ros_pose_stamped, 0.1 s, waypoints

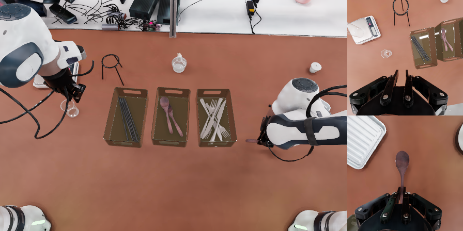R 330 -367 75, -12 1 -99, -99 12 12, 12. L 403 345 264, 0 0 -100, -24 -97 0, 27. Camera -5 5 961, 45 -1 -89, 1 -100 2
right_pose: {position: {x: 0.3305, y: -0.3667, z: 0.0747}, orientation: {x: 0.660, y: -0.749, z: -0.044, w: 0.040}}
right_gripper: {position: 0.0117}
left_pose: {position: {x: 0.4030, y: 0.3450, z: 0.2644}, orientation: {x: -0.993, y: 0.119, z: 0.000, w: 0.002}}
left_gripper: {position: 0.0267}

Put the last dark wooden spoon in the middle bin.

right_pose: {position: {x: 0.3298, y: -0.3694, z: 0.0763}, orientation: {x: 0.660, y: -0.749, z: -0.041, w: 0.042}}
right_gripper: {position: 0.0001}
left_pose: {position: {x: 0.4031, y: 0.3450, z: 0.2645}, orientation: {x: -0.993, y: 0.118, z: -0.004, w: 0.002}}
left_gripper: {position: 0.0271}
